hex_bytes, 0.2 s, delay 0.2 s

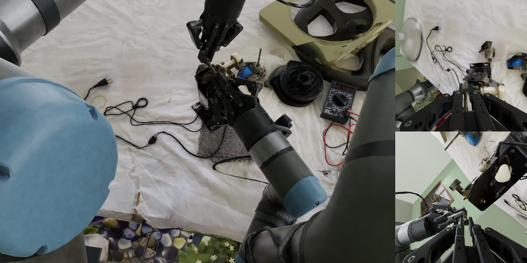R 12 529 381, -47 3 88, -62 70 -35, 14. L -18 524 448, -32 92 -22, 83 39 40, 15. Camera 742, -6 90 43, 100 7 0

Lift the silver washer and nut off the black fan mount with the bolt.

7FF8017B6800800800A97800800800800800800FFF
